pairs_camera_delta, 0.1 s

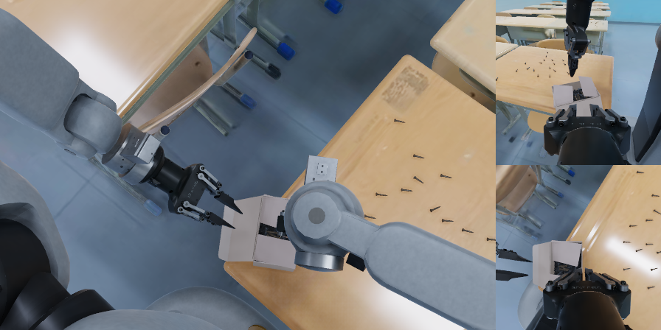R 93 113 948, 2 16 99, 99 14 -5, 6. L -24 92 954, 74 52 44, -43 86 -28, 28. Camera 1029, 0 -30 -95

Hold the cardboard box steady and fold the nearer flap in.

R: position x=+26 y=-6 z=-26 rotation rx=+0.1 ry=+0.3 rz=-0.2 grip=-1 | L: position x=-13 y=-11 z=+3 rotation rx=+0.0 ry=-0.1 rz=-0.2 grip=+2
